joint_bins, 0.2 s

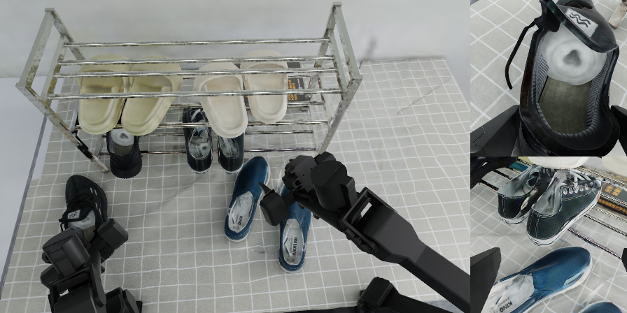R joints 44 62 57 -27 7 5, 261 -68 239, 69 50 -52, 59 -81 0, 86. L joints 24 19 20 -45 -6 -15, 163 389 101, 61 38 -69, 62 -78 11, 61. Camera -20 37 864, 47 -2 -88, -4 -100 0

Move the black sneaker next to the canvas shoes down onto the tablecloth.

128 128 128 128 128 128 255 143 133 112 160 120 121 61
